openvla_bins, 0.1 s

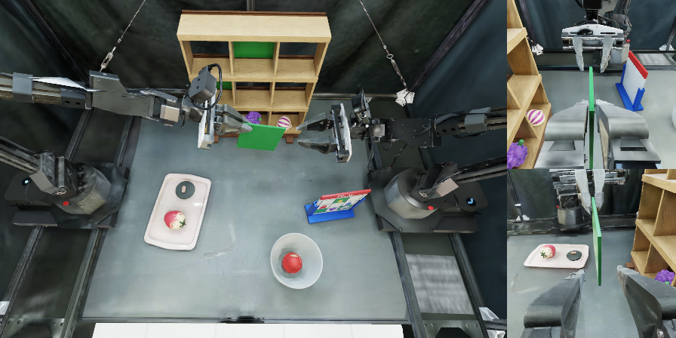R 120 -86 623, -100 3 7, 0 -89 46, 31. L -15 -103 591, 94 16 31, 0 89 -45, 5. Camera 723, 2 -46 -89

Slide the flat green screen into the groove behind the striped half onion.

128 128 128 128 128 128 124 128 128 128 128 128 128 0
